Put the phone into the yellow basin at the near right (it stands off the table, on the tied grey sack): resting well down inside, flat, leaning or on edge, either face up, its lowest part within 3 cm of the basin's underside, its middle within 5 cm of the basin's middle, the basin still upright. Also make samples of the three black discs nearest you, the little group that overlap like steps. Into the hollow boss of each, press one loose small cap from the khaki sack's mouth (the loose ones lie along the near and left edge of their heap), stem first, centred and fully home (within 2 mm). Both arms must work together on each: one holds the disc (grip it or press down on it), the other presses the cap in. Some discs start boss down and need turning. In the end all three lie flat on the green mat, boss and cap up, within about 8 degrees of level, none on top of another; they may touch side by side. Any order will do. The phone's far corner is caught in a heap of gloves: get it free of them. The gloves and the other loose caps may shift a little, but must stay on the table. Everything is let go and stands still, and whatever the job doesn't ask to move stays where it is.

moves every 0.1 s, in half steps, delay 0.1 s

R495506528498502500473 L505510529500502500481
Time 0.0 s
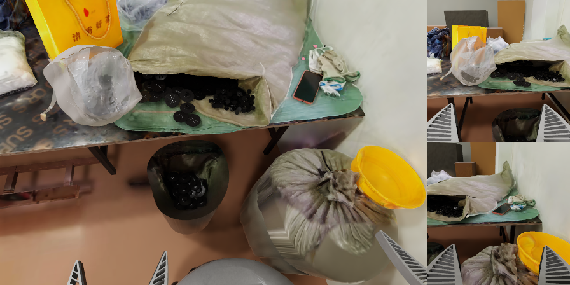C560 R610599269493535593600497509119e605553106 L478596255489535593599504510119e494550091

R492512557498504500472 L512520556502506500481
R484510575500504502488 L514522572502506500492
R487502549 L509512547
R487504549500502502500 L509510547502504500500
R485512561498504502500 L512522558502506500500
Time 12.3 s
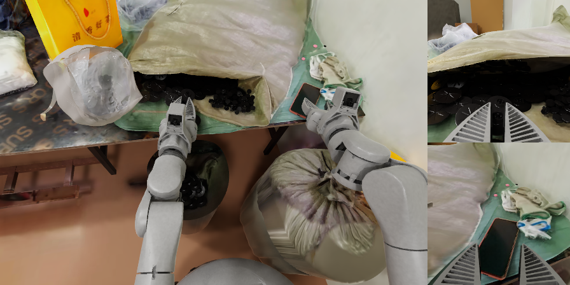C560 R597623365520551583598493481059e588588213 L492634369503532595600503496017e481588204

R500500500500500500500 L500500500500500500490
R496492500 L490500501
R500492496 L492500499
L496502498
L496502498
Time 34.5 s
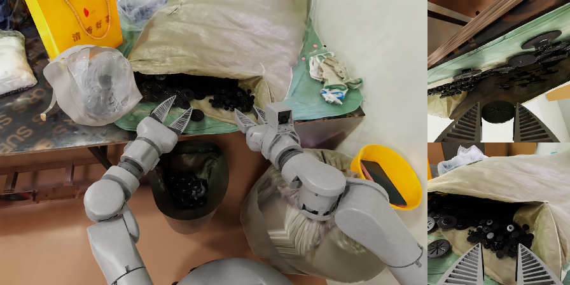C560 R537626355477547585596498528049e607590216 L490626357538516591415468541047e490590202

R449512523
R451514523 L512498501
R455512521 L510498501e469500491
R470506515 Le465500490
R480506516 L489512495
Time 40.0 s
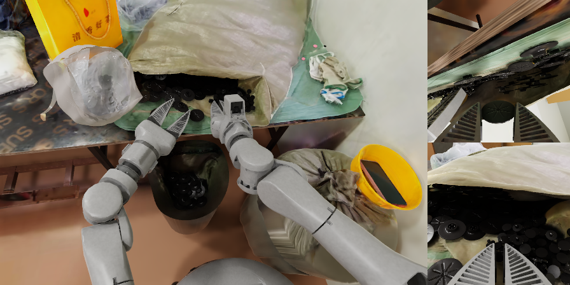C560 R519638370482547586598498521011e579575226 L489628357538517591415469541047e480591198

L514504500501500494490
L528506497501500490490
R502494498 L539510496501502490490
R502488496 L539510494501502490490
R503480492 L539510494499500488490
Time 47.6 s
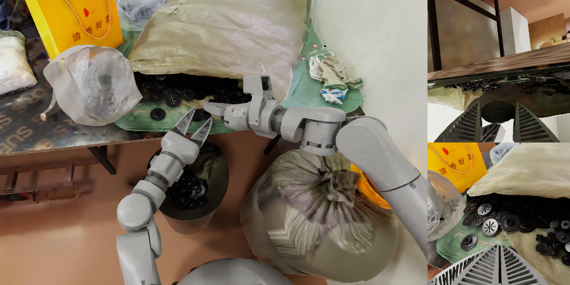C560 R508625356437556554577538551000e599574236 L507632354541509591410485542047e486592198

R504496504498502502506
R502500504498502502506
R500504500500500502505
R498504500
R500506500
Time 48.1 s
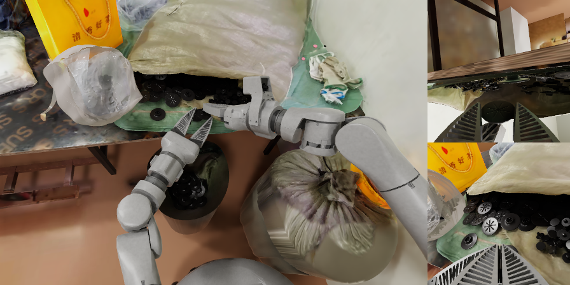C560 R508626356437556554577539550002e599574236 L507632354541509591410485542047e486592198

R500510500
R498510498
R498512498
R496512496
R497514494
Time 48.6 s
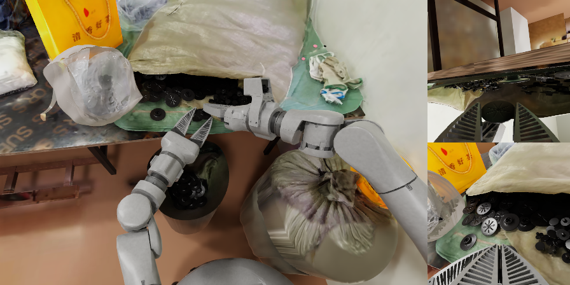C560 R508626356437555555577539550002e599575236 L507632354541509591410485542047e486592198

R497512494
R497512494
R498500498
R502486500
R504476504 L470506497496488496490
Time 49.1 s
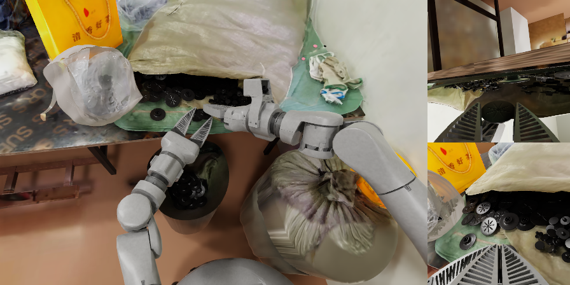C560 R509627356437555555577539550002e599575235 L507632354541509591410485542047e486592198

R503470508 L440512496493478491490
R503476508 L457518491493482491490
R531476507 L459518491495484491490
R562474505 L445518492495478489490
R560482504 L454516493495482491490
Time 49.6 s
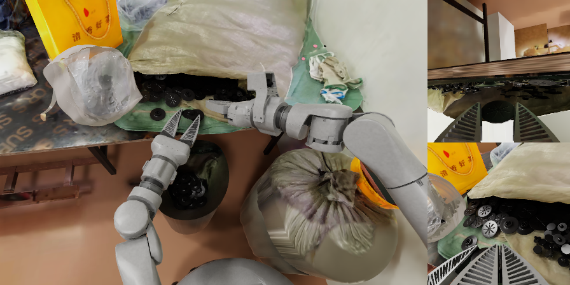C560 R512622357437555554577538551002e601575236 L494634354527510596404492528047e490594194

R550498501507510495540 L473520493495488493490
R548506501515520492540 L472524495497490494490
R544516501521524488526 L482528496496494496490
R544524503524526486507 L496526498
R538526498522524486500 L498516500
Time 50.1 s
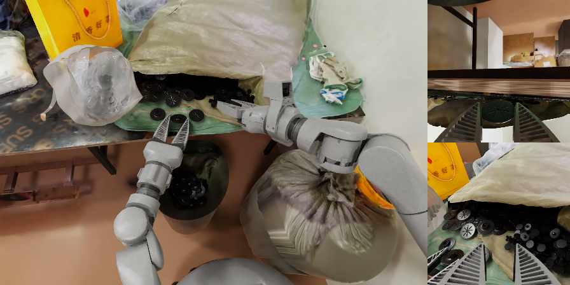C560 R525622358450552569586526544043e607583227 L488639353519512597402497520047e491595192

R527534489522522484500 L498512500
R525532489522522484500e475534437 L498506500502500500518
R523530488522524484500e470530440 L498502500502500500518
R519532490520524486500 L498500500500500498515
R517532496520522486500
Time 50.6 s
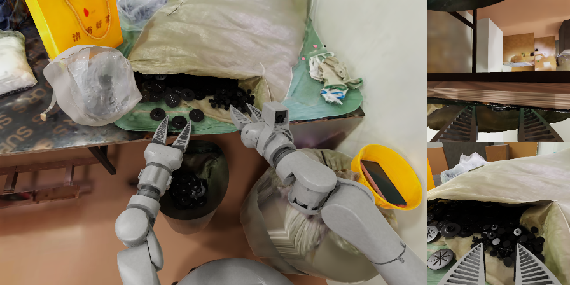C560 R536628359474542587596505526044e604591214 L488641353519512597402497520062e490594193

R508528505513512493500
R495526511
R492522519 L500488500
R485516525 L502476500
R484506514 L506466499
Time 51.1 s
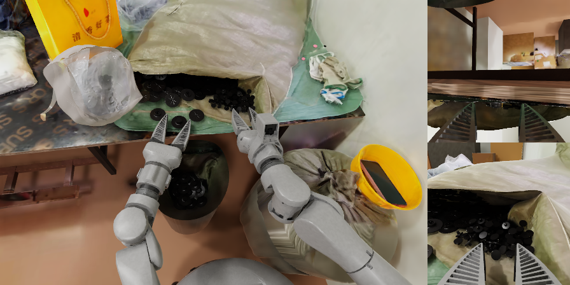C560 R538635362483537592598499518044e598591212 L487639353519512598402497519063e491594193

R487498505 L512462497
R490498499 L514454498
R490498499 L516450498
R490498499 L512472497
R490498497 L506496497509506547500e458504481
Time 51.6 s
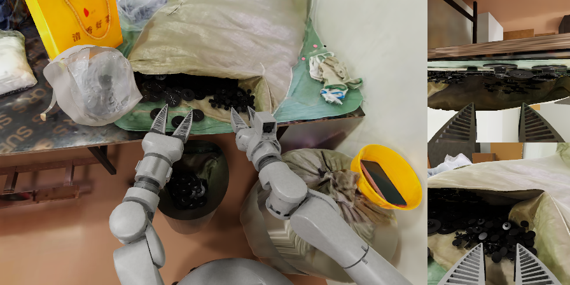C560 R538636363483537592598499518044e597590213 L489627354519511598402498519063e495595189

R494498499 L504506496516512592500e422502479
L489514489520516611500
L489510491520516611500
L495508493520516609500
L497506494520516609500
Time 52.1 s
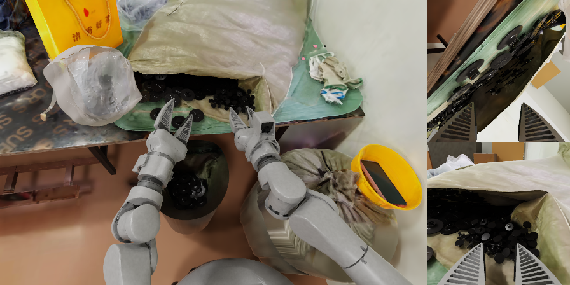C560 R537635363483536592598499519044e597590213 L490626354520512597438425522063e481594187

L495504493520516611500
L490502495520516611500
L486502496520516609500
L486500498522516609500
L488494501524514609500e469482507
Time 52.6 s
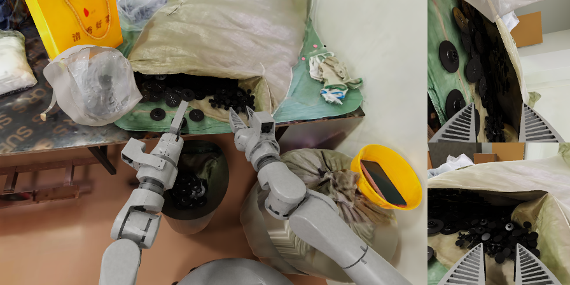C560 R537635363483536592598499519044e597590213 L492627353522515596532406508063e467590187

L488490503524514609500e473484507
L496492502522516609500
L492492501522516609500
L499498508510498572500
L513508511500482534500
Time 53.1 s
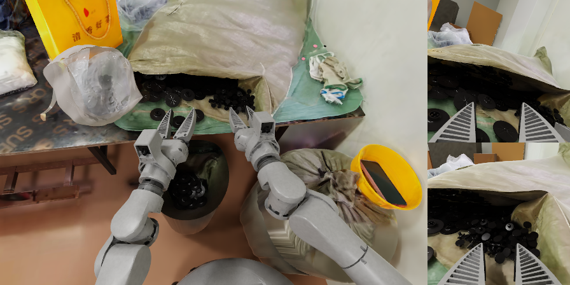C560 R537635363483536592598499519044e597590213 L492627353518517597595471487063e460585191

L525502507501488512500
L526502505499488510500
L519506506499484512500
L531508507499488510500
L518506504499494506500
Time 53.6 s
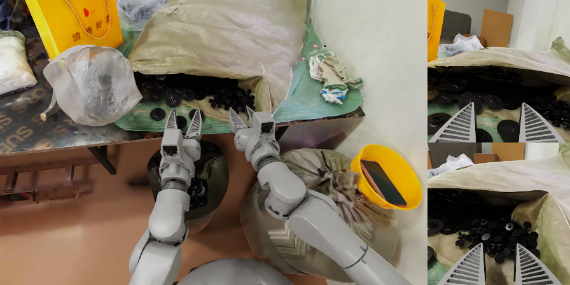C560 R537635363483536592598499519044e597590213 L496629355502520598599486500064e466587193

L512504503499494506500
L512506503499492506500
L516508504497492506500
L514506504499494506500
L514506504499494506500
